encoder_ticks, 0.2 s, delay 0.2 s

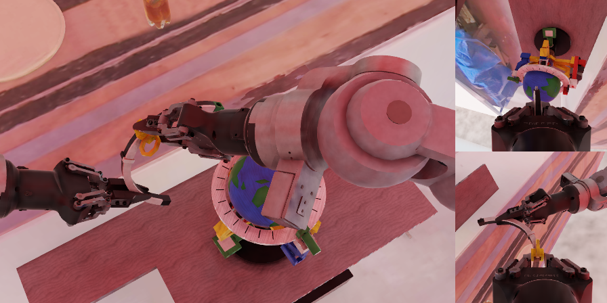R joints 43 58 -57 115 10 3 -38, 367 180 369, 17 82 -54, -11 56 82, 22. L joints 48 43 11 -130 78 -1 -44, 327 192 258, 34 -76 -56, 80 54 -26, 12. Camera 99 29 882, 45 8 -89, 18 -98 0
2542,2712,1399,3360,2161,2081,1612,22,2598,2537,2176,565,2939,2037,1551,12

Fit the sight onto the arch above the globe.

2579,2755,1393,3346,2147,2091,1569,0,2598,2537,2176,565,2939,2037,1551,0
